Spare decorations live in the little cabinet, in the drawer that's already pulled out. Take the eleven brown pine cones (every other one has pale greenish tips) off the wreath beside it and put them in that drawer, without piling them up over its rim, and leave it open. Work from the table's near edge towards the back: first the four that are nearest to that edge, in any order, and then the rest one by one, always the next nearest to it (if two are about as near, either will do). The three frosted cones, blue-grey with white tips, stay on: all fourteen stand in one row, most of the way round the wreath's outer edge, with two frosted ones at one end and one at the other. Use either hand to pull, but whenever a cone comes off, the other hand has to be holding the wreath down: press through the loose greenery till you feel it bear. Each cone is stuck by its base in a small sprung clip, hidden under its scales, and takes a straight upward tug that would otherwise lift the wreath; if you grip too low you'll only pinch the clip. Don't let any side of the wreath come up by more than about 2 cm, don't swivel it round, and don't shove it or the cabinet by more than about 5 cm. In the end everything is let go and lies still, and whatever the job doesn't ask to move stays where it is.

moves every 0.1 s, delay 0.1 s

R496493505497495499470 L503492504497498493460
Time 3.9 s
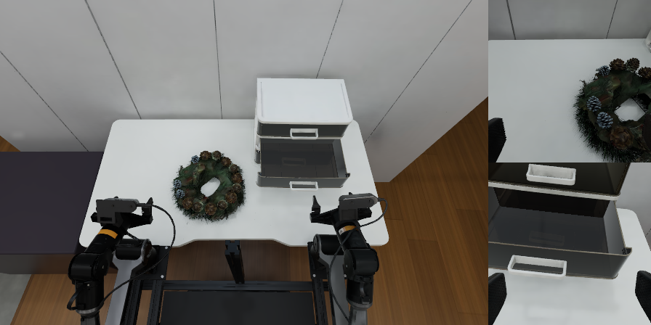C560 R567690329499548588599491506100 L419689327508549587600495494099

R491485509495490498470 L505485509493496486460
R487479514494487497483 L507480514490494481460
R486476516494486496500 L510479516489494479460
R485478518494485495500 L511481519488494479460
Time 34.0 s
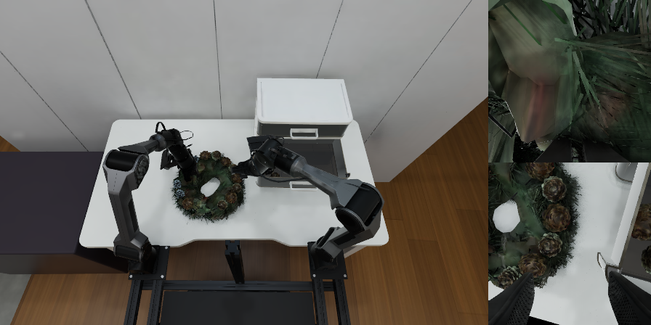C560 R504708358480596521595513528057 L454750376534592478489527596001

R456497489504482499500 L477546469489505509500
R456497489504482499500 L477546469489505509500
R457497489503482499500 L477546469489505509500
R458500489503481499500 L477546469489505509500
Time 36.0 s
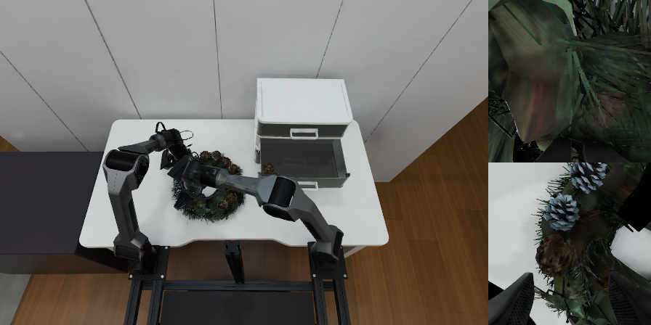C560 R453728345480598508556505583057 L454750376534592478489527596001

R492501493500496499500 L477546469489505509500
R492501493500496499500 L477546469489505509500
R493501494500496499500 L477546469489505509500
R495500495500497499500 L477546469489505509500
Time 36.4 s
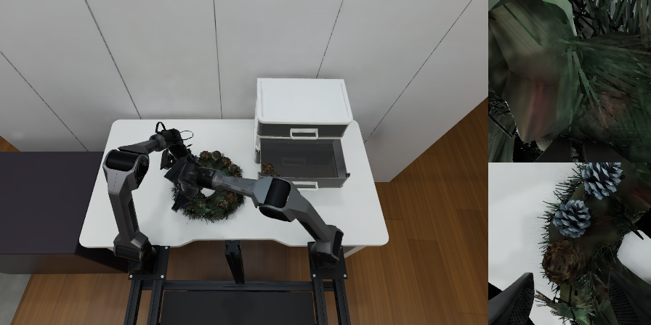C560 R451730344481598508554504584057 L454750376534592478489527596001

R498498495 L477546469489505509500
R499496495 L477546469489504509500
R499496496 L477546468489504509500
R499496496 L477546469489505509500
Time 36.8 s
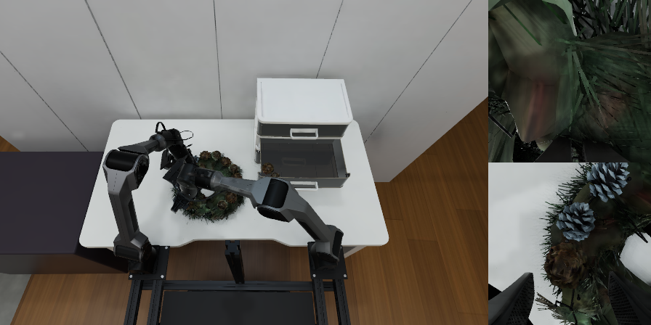C560 R451731344481598507553504585057 L454750376534592478489527596001

R499496496 L477546469489505509500
R499497497 L477546469489505509500
R500497498 L477546469489505509500
R500498499 L477546469489505509500
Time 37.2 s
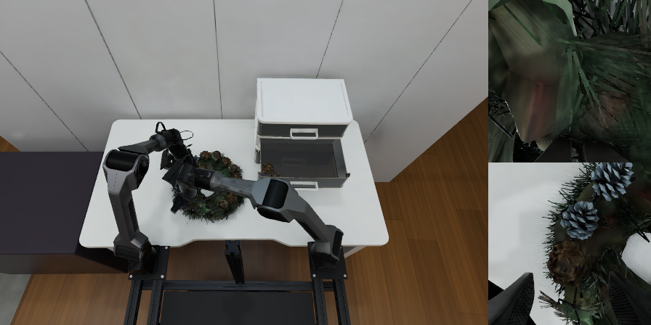C560 R450730343481598507552504585057 L454750375534592478489527596001

L477546469489505509500
L477546469489505509500
R497512501499500499500 L477546469489505509500
R495523501 L477546469489505509500
R495526501499500498500 L477546469490505509500
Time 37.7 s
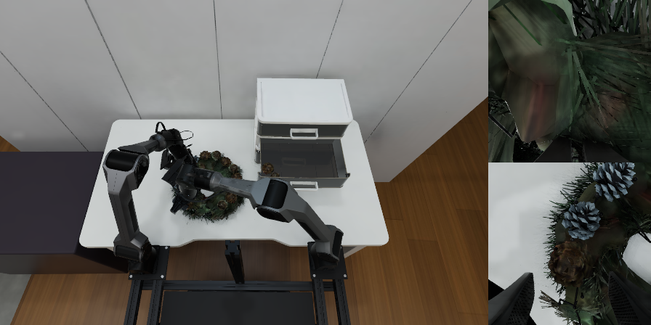C560 R450732343482598506552504585057 L454750375534592478489527596001

R495525502 L477546469489505509500
R495521502 L477546469489505509500
R494513503 L477546469489504509500
R495508503 L477546469489505509500
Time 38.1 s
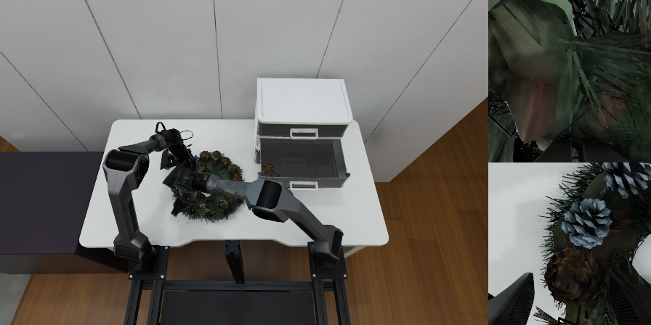C560 R449739343484599506552504585057 L454750375534592478489527596001

R497505502500500501460 L477546469489505509500
R497503502500500501460 L477546469490505509500
R497503502501500501460 L477546469489505509500
R498503502501500501464 L477546469489505509500
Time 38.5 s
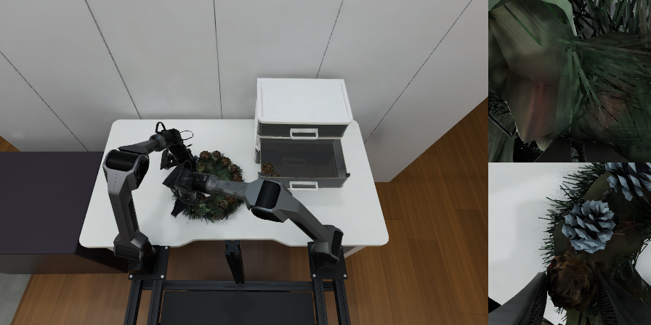C560 R449739343484599505552504585037 L454750375534592478489527596001

R498503502501500501464 L477546469489504509500
R498502501500500501464 L477546469489505509500
R499488501 L477546469490505509500
R499474501 L477546469489505509500
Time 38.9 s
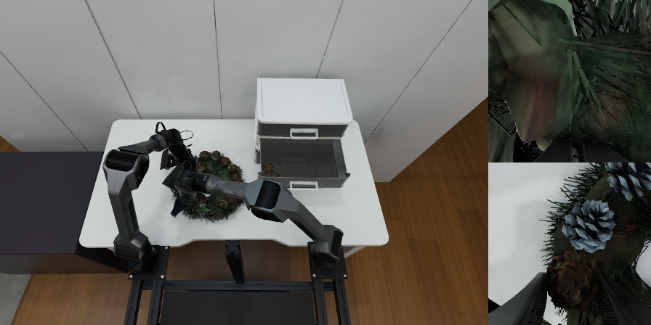C560 R449739343484599506552504585037 L454750375534592478489527596001

R500475501 L477546469489505509500
R500479501 L477546469489504509500
R499483500 L477546469489505509500
R499484500 L477546469489505509500
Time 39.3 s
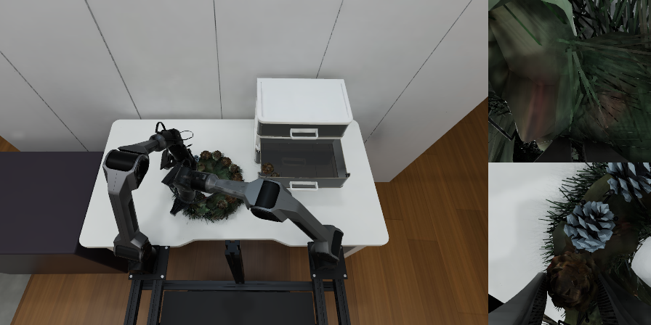C560 R449738343485599505552503585037 L454750375534592478489527596001

R499484500 L477546469489505509500
R499484500 L477546469489505509500
R499486500 L477546469489505509500
R500491500 L477546469489505509500
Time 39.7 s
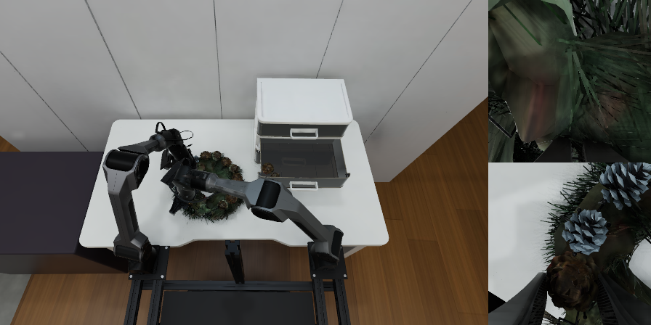C560 R448732344482598506552504585037 L454750375534592478489527596001

R503503498 L477546469489505509500
R504509498499500497490 L477546469489505509500
R503508498 L477546469490505509500
R503508498 L477546469490505509500
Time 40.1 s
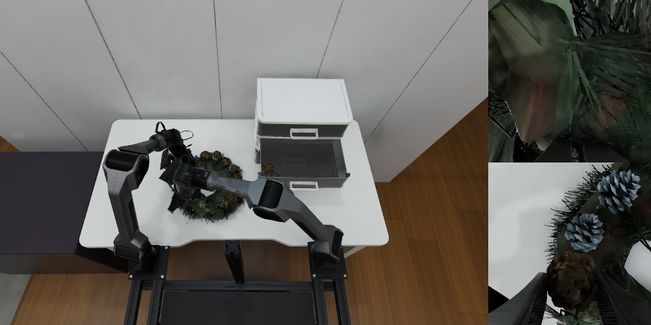C560 R448731344482598506552504586037 L454750375534592478489527596001

R502507499 L477546469489505509500
R501505499 L477546469489504509500
R501503500 L477546469489504509500
L477546469489505509500
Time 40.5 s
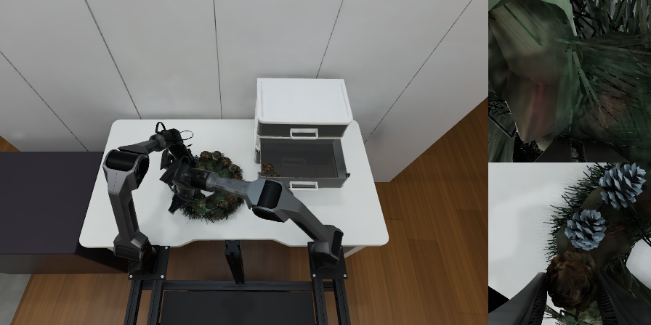C560 R448733343483598506552504586037 L454750375534592478489527596001

L477546469489505509500
L477546469489505509500
R504486502502502504490 L477546469489505509500
R509472504503503507490 L477546469489505509500
R520454510504508510490 L477546469489505509500
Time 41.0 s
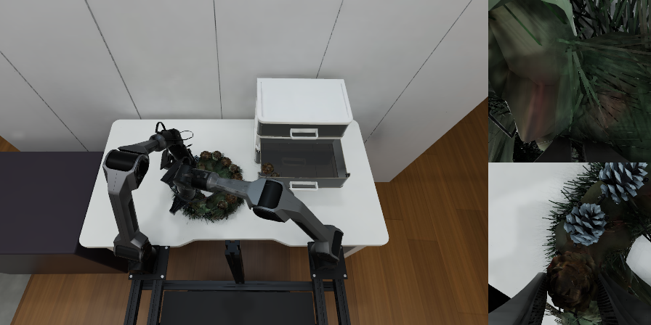C560 R451732342483598506552504585037 L454750375534592478489527596001

R528442516505512512490 L477546469490505509500
R536441521505515512490 L477546469489505509500
R540444525505515510490 L477546469489505509500
R540458524504516508490 L477546469489504509500
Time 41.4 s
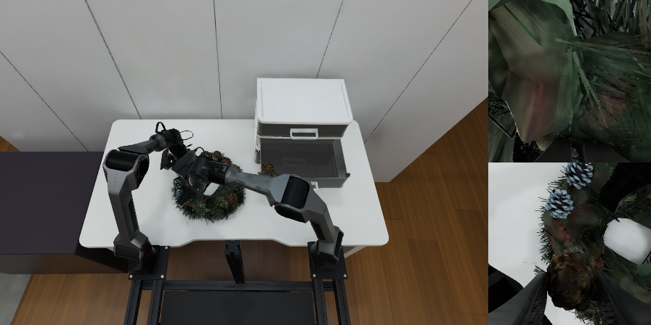C560 R461714346474596512562507578037 L454750375534592478489527596001

R539469523504517507490 L477546469489505509500
R537478521503517505490 L477546469489505509500
R537485521503519505490 L477546469489505509500
R538489521503520505490 L477546469490505509500
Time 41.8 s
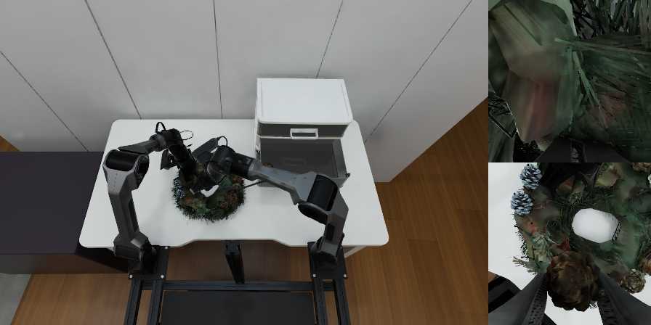C560 R474706351473595518575509566037 L454750375534592478489527596001

R540493522503520504490 L477546469490505509500
R540494523503520504490 L477546469489505509500
R535494521503518504490 L477546469489504509500
R536494520503518504490 L477546469489504509500
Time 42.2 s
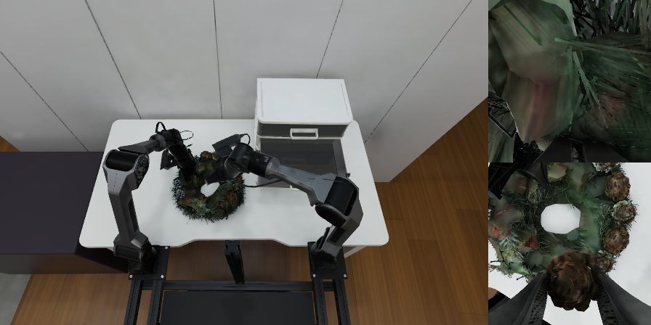C560 R488706356476594524587509548037 L454750375534592478489527596001

R537494520503518504490 L477546469489505509500
R535494520503517504490 L477546469490505509500
R536494520503517504490 L477546468489505509500
R538495521503518504490 L477546469489505509500
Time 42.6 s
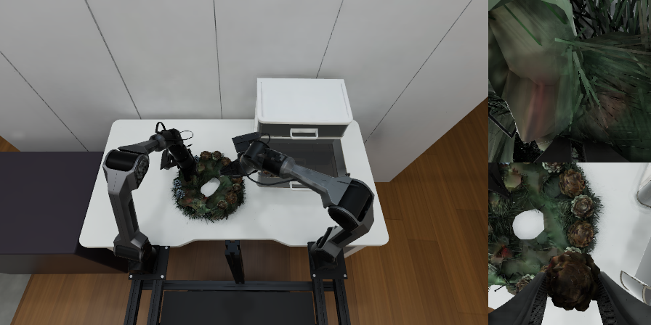C560 R500705360480594529594511531037 L454750375534592478489527596001

R536495519503517503490 L477546469489504509500
R537495520503517503490 L477546469489504509500
R538495520503518503490 L477546469490505509500
R536495519503517503490 L477546469489505509500
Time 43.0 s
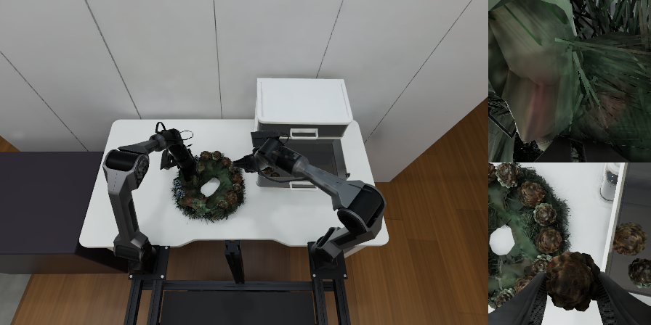C560 R512705365484593532598513512037 L454750375534592478489527596001

R538495519503517503490 L477546469489505509500
R539495519503517503490 L477546469489505509500
R537495518503516503490 L477546469489505509500
R536502518503516503490 L477546469489505509500
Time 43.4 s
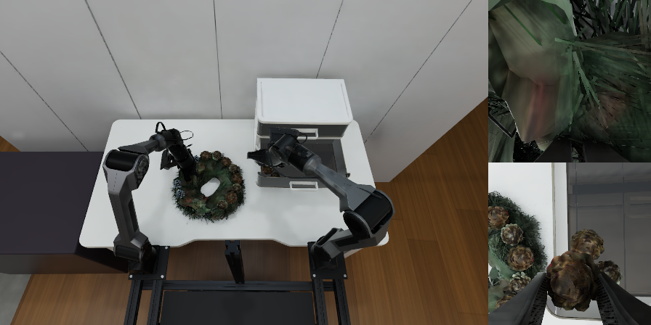C560 R525705370489593535599514493037 L454750375534592478489527596001

R536509518503517503490 L477546469489505509500
R537514518503517502490 L477546469489505509500
R525523514503512502490 L477546469489505509500
R513531510504506501490 L477546469490505509500
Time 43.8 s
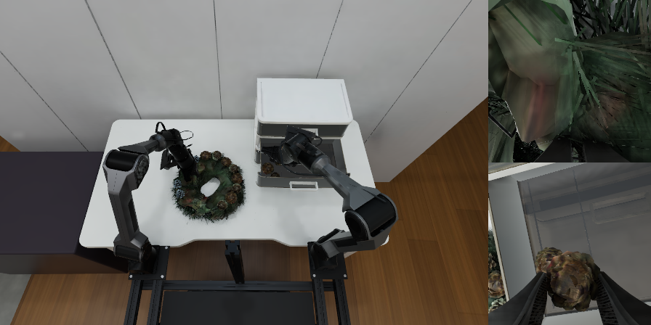C560 R536710373494593537596516476037 L454750375534592478489527596001

R504537508504502501490 L477546469489505509500
R501535507503500501490 L477546469489505509500
R501530507 L477546469489504509500
R501518507 L477546469489504509500
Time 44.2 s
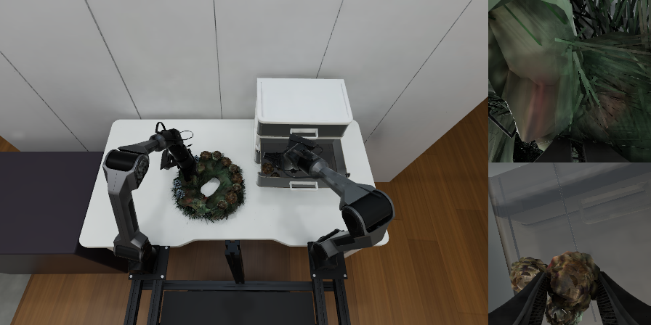C560 R537723373494593537595517474037 L454750375534592478489527596001

R501510507 L477546469490505509500
R501504506503501500514 L477546469490505509500
R501501506502501500512 L477546469489505509500
R501500505502500500510 L477546469489504509500
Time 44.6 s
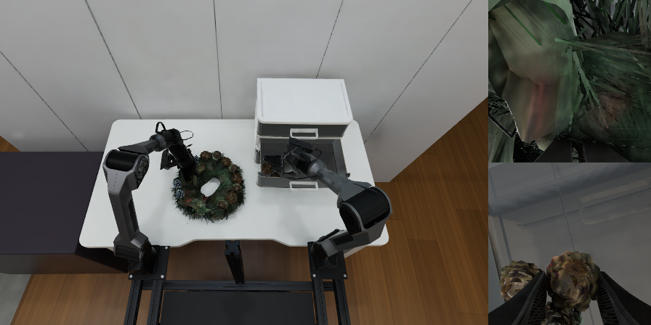C560 R537725374494592538595517474047 L454750375534592478489527596001

R500500504 L477546469489504509500
R500500504 L477546469489505509500
R500500504 L477546469489505509500
R500484499 L477546469489505509500
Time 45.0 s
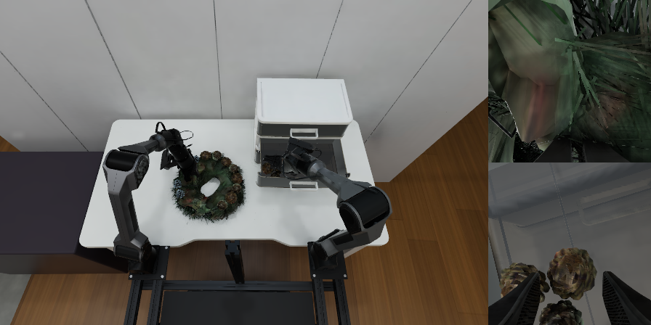C560 R537725374493592539595518474047 L454750375534592478489527596001

R501468494 L477546469489505509500
R492450484499502501500 L477546469489505509500
R481440476498504504500 L477546469490505509500
R469457472495507506500 L477546469490505509500
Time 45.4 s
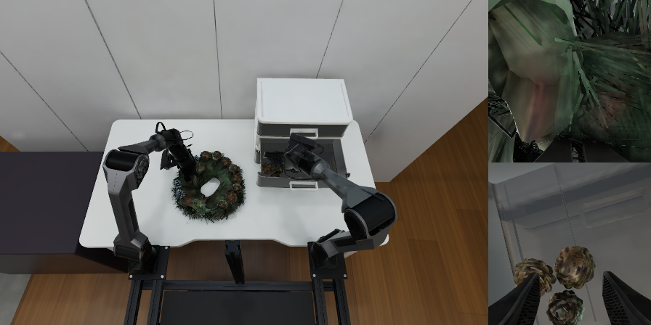C560 R535713372494592539595517474047 L454750375534592478489527596001

R464477473494510508500 L477546469489505509500
R462492475493511508500 L477546469489504509500
R461497476493511509500 L477546469489504509500
R460498477493511509500 L477546469489505509500
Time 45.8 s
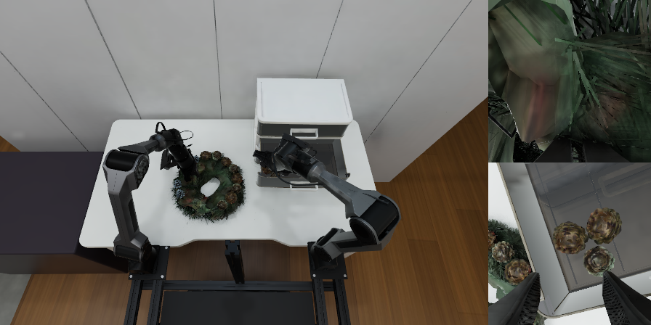C560 R523708364490593536590523464047 L454750375534592478489527596001

R460498477493511508500 L477546469489505509500
R460499477493512508500 L477546469489505509500
R460500476493512509500 L477546469489505509500
R460500477492512509500 L477546469490505509500
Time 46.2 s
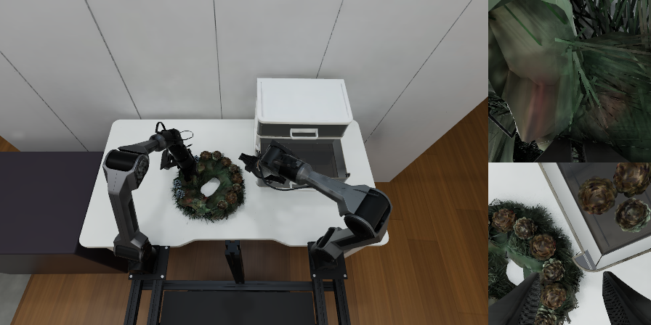C560 R510708357486594532583529452047 L454750375534592478489527596001

R462507477491511506500 L477546469490505509500
R463513478490510503500 L477546469489505509500
R465518478489509500500 L477546469489504509500
R468523479488508498500 L477546469489504509500
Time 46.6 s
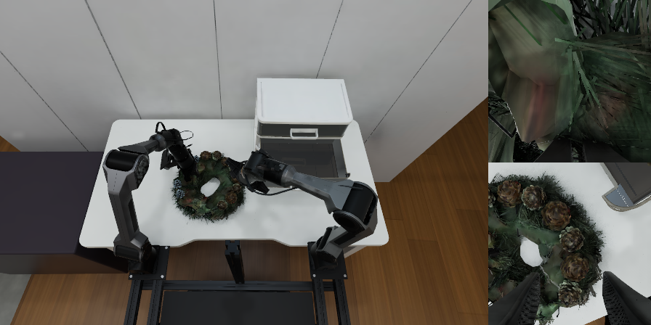C560 R497712351484596525576528442047 L454750375534592478489527596001

R470525480487508497500 L477546469490505509500
R474525481487508496500 L477546469489505509500
R482517485491506497500 L477546469489505509500
R485513487492505497500 L477546469489504509500
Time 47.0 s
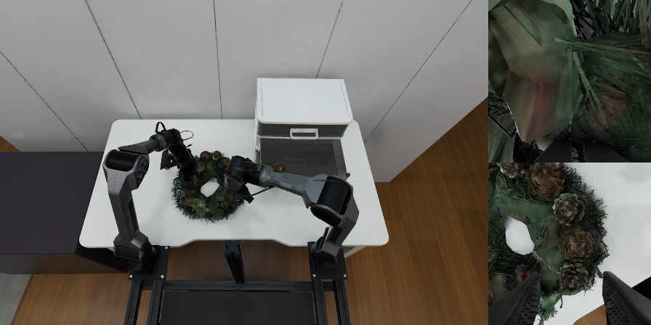C560 R489721346490598514573517434047 L454750375534592478489527596001

R487511488492504497500 L477546469490505509500
R487511488492504497500 L477546469489505509500
R489510488493504497500 L477546469489505509500
R491507490494503497500 L477546469489505509500
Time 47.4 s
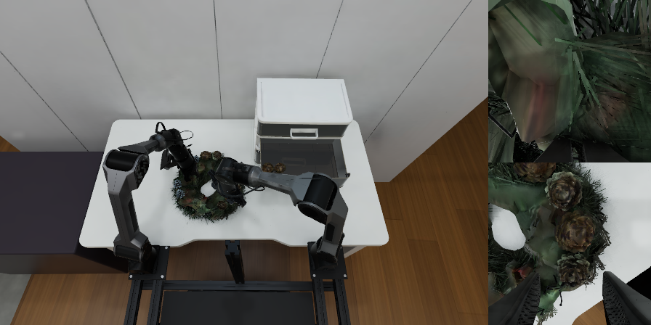C560 R485725344493599508571511430047 L454750375534592478489527596001

R492505491495503498500 L477546469489505509500
R494504491495502498500 L477546469489505509500
R494503491495502498500 L477546469490505509500
R494503491495502498500 L477546469489505509500
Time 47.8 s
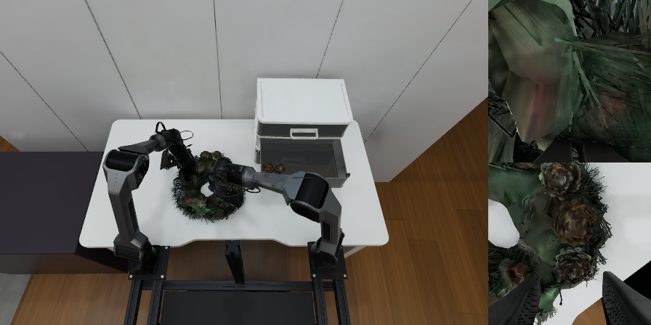C560 R483728343496600505570507429047 L454750375534592478489527596001

R494503492496502498500 L477546469489504509500
R496501493497502499500 L477546469489504509500
R498499494497502499500 L477546469490505509500
R499498494 L477546469489505509500
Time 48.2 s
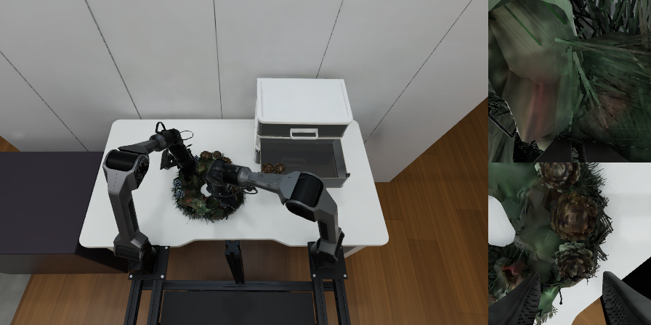C560 R481729342497600503569505428047 L454750375534592478489527596001

R500497495 L477546469489505509500
R500497495 L477546469489504509500
R500497495 L477546469489505509500
R500498496 L477546469490505509500
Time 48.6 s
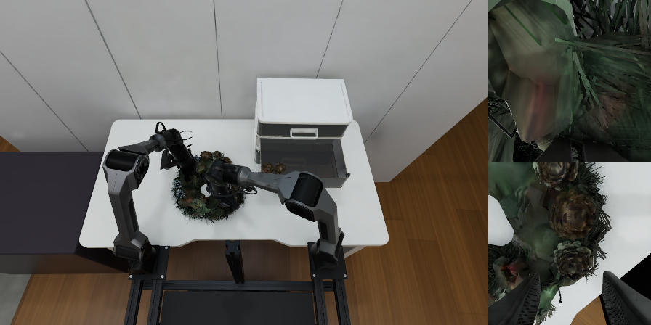C560 R481729342497600502568503427047 L454750375534592478489527596001

R500499497 L477546469490505509500
L477546469489505509500
L477546469489504509500
L477546469489504509500
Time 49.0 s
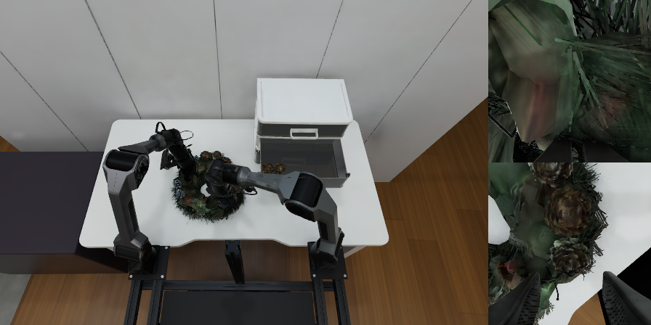C560 R481729341498600501568502427047 L454750375534592478489527596001

L477546469490505509500
R499513501 L477546469489505509500
R499524502 L477546469489505509500
R499526502 L477546469489504509500
R500524502 L477546469489504509500
R500521502 L477546469490505509500
R501515502 L477546469490505509500
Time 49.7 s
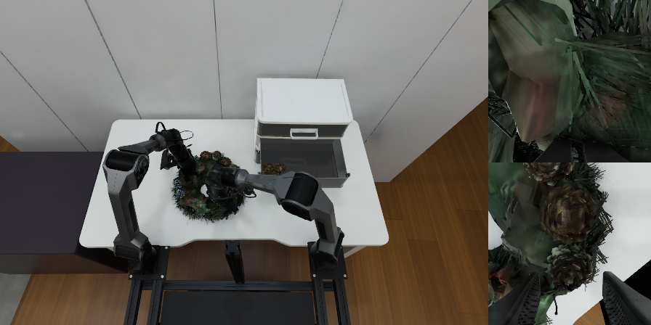C560 R481736341498600501568502427047 L454750375534592478489527596001

R501511502 L477546469489505509500
R501507502501500501460 L477546469489504509500
R501505502501500501460 L477546469489504509500
R501504502501500500467 L477546469489505509500
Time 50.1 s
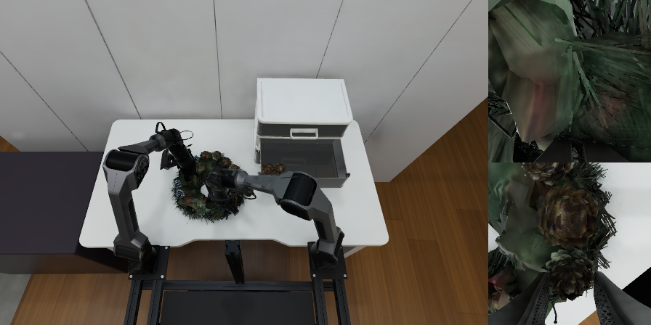C560 R481738341497600501568502427031 L454750375534592478489527596001

R502504502500500500470 L477546469489505509500
R502504502500500500470 L477546469490505509500
R502504501500500500470 L477546469490505509500
R501489500 L477546469489504509500
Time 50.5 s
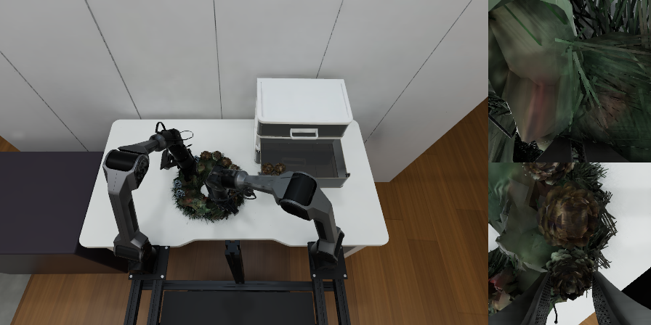C560 R481738341497600501568503427031 L454750375534592478489527596001

R501475500 L477546469489504509500
R500477501 L477546469489505509500
R500480501 L477546469490505509500
R500484500 L477546469490505509500
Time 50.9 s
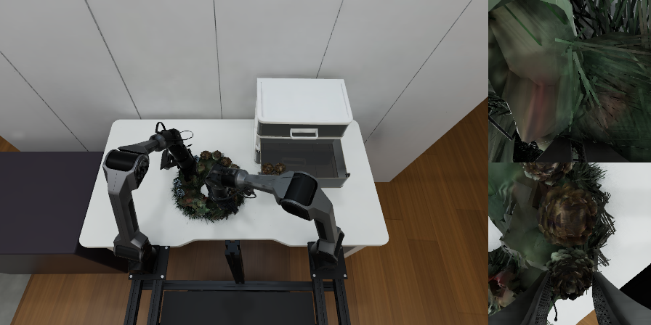C560 R481735341498600501568502427031 L454750375534592478489527596001

R500487500 L477546469489505509500
R499490501 L477546469489504509500
R498490501 L477546469489504509500
R498492501 L477546469489505509500
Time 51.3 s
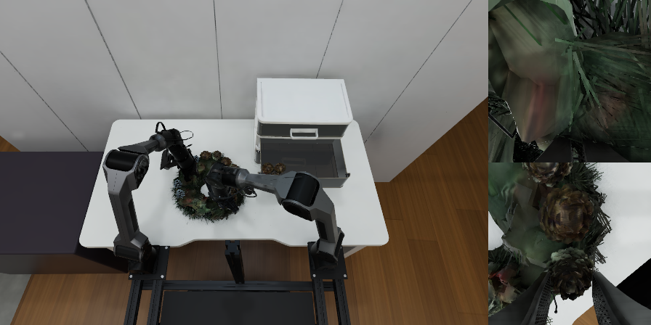C560 R481733341497600501568502427031 L454750375534592478489527596001

R499495500 L477546469490505509500
R500498500 L477546469489505509500
L477546469489505509500
L477546469489504509500
